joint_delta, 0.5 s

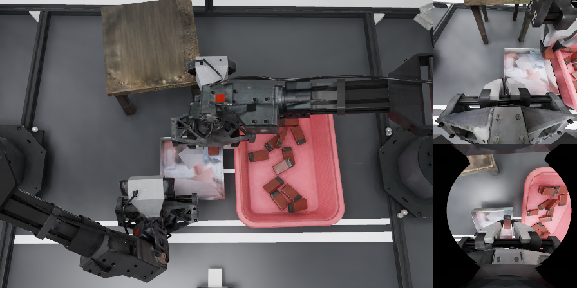R joints -6 29 -10 -1 74 83, 45 1 94, 2 -1 -100, 4 -100 1, 22. L joints -27 28 15 -139 -80 40, -31 110 53, 75 4 -66, 5 -100 0, 2. Camera -172 0 795, 29 -1 -96, 0 -100 1

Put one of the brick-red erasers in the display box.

R497514470500508499489 L500500500500500500498
